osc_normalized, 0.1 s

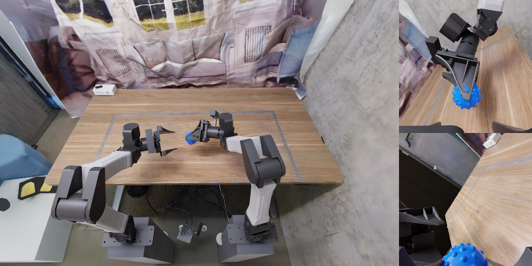R 384 3 136, 27 95 -16, 53 -29 -80, 47. L 363 76 155, 28 -95 -16, -84 -16 -52, 74. Camera -113 -40 814, 62 -1 -79, -2 -100 -1

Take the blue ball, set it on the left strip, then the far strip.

[-0.001, 0.000, -0.002, 0.000, 0.000, 0.000, 0.94, 0.000, 0.000, 0.000, 0.000, 0.000, 0.000, -0.99]
